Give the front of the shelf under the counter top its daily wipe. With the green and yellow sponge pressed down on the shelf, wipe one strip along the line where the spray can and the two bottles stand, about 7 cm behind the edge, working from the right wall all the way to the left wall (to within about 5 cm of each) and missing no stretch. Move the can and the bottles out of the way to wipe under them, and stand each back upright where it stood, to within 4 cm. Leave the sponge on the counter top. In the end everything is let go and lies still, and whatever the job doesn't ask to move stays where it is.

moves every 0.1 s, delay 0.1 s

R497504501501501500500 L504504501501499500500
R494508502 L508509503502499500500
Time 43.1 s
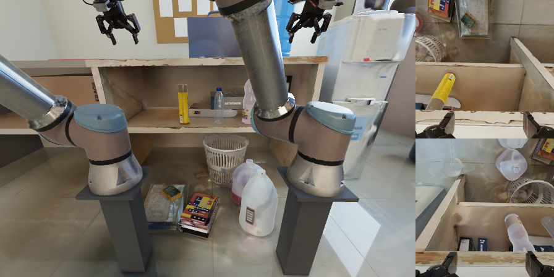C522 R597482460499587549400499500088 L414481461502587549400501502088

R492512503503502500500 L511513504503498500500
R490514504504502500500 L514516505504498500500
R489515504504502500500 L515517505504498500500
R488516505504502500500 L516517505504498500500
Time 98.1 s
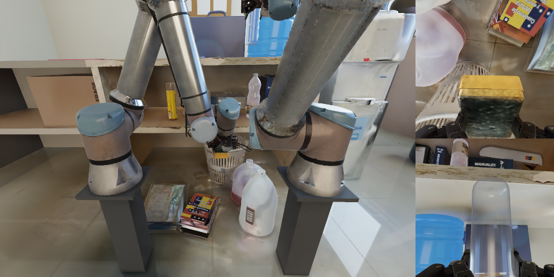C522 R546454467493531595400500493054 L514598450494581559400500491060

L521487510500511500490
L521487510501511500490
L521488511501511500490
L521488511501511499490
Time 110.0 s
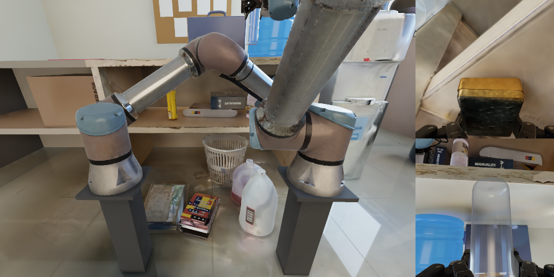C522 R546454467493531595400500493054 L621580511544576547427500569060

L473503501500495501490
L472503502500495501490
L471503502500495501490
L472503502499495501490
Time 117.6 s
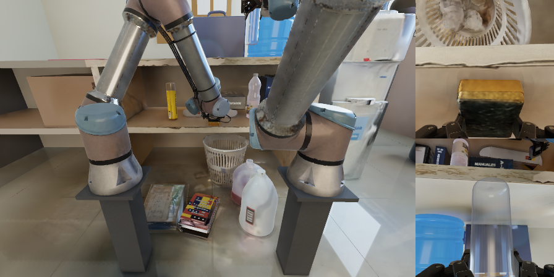C522 R546454467493531595400500493054 L509580515505576565400501507060

L470504499499495501490
L470504499499495501490
L470504499499495501490
L469504499499495501490
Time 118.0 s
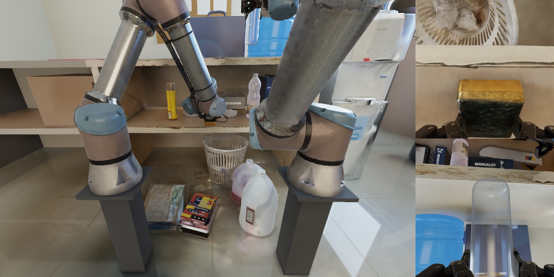C522 R546454467493531595400500493054 L502580515503576565400501503060

L469504499499495501490
L469504499499495501490
L469504499499495502490
L470504499499496502490
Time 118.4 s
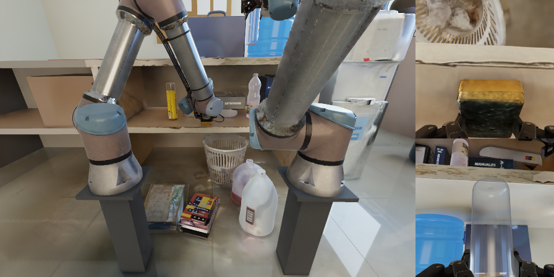C522 R546454467493531595400500493054 L496580515500576565400501499060

L470504499500496502490
L470504499500496501490
L469504499500495501490
L469504499499495501490
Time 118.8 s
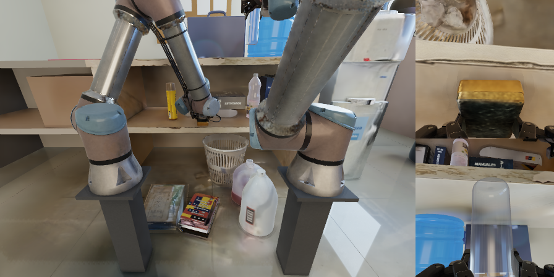C522 R546454467493531595400500493054 L490580515498576565400501496060

L469504499499495501490
L469504499499495501490
L469504498499495501490
L470504498499495501490
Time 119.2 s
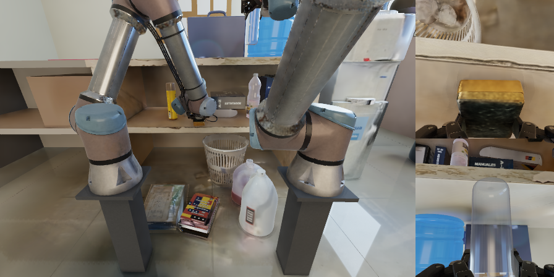C522 R546454467493531595400500493054 L484581516496576565400501492060

L470504498499495501490
L470504498499495501490
L470504499499495501490
L469504499499495501490
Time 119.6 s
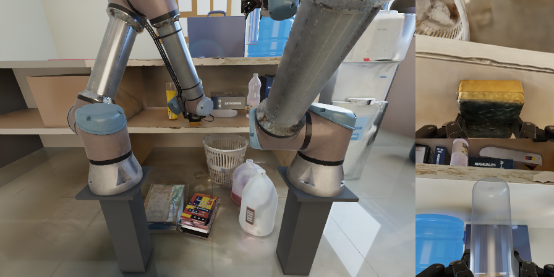C522 R546454467493531595400500493054 L478581516493576564401501488060

L469504499499495501490
L469504499499495501490
L469504498499495501490
L470504498499495501490
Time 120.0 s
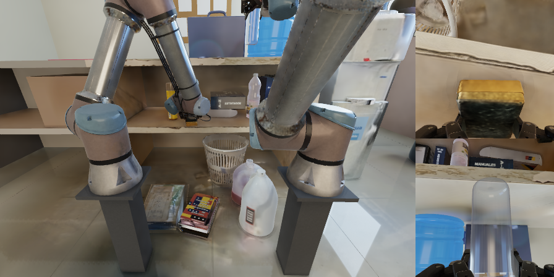C522 R546454467493531595400500493054 L472581516491576564401501485060

L470504498499495501490
L470504498499495501490
L470504498499495501490
L469504498499495501490
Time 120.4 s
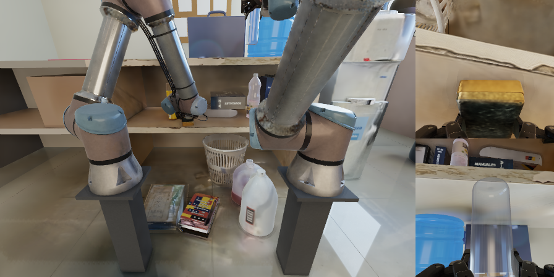C522 R546454467493531595400500493054 L466581516489576563402501481060

L469504498499495501490
L469504498499495501490
L469504498499495501490
L470504498499495501490
